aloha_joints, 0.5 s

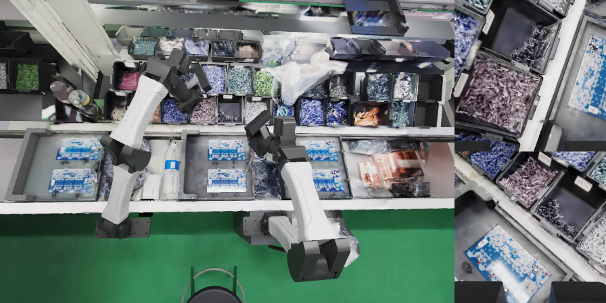R joints 3 71 53 -35 -28 -31, 296 -207 242, 51 49 -71, 69 -73 0, 9. L joints -26 144 158 -88 20 40, 429 36 250, 9 -42 -90, -93 -35 7, 16. Camera 36 -67 956, 31 -6 -95, -1 -100 6
[-0.453, 2.516, 2.764, -1.537, 0.345, 0.692, 0.22, 0.044, 1.241, 0.931, -0.610, -0.484, -0.545, 0.12]

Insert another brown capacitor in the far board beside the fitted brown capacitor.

[-0.447, 2.518, 2.716, -1.489, 0.368, 0.737, 0.22, 0.044, 1.241, 0.931, -0.610, -0.484, -0.545, 0.14]
